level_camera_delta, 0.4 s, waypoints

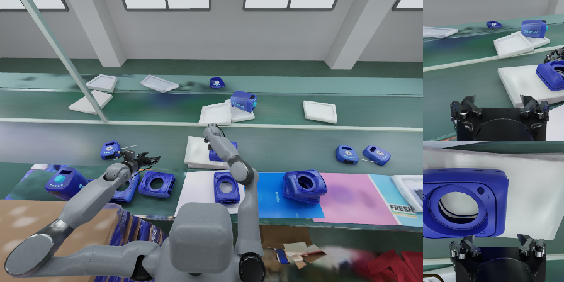R 1 1008 856, 2 86 50, -100 -1 5, 85. L -369 854 626, 24 57 78, 95 1 -30, 88. Camera 1191, -1 76 65, 100 1 0

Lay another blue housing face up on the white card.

R502592498499500499501
